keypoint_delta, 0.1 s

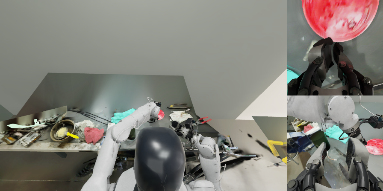R 202 812 447, -80 1 60, 58 26 77, 37. L 108 1029 623, 14 95 27, 89 0 -46, 0. Camera 1047, 1 75 66, 100 -2 0

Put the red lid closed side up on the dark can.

R500500500502501503497499497 L500474506536497497462496528
